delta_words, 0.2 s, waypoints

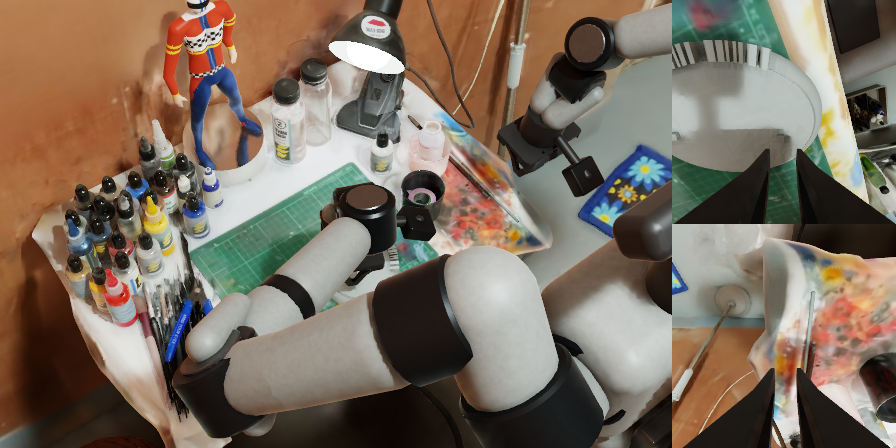R 269 1025 835, -8 99 11, -81 0 -58, 15. L 18 1058 673, 0 100 0, 23 -1 -97, 19. Camera 1105, 0 81 58, 100 0 0

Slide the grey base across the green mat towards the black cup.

R right 0 close 1 L right 2 down 7 away 3 tipaway 1 cw 1 close 1
